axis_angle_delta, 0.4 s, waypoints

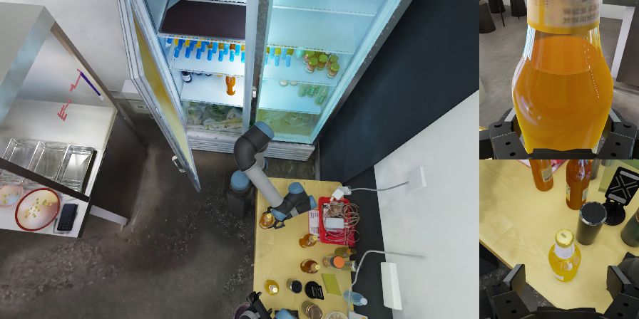R -99 -230 295, 55 15 -82, 26 -97 0, 75. L 66 142 142, -91 0 -42, 0 100 0, 66. Camera -157 -30 1695, 12 35 -93, 95 -32 0

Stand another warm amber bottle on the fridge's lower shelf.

right position: 0.1 0.1 0.0; rotation: -0.35 -0.94 0.02 0.5; gripper: 7.5
left position: 0.2 -0.1 0.7; rotation: 0.06 -0.02 1.00 0.5; gripper: 2.6
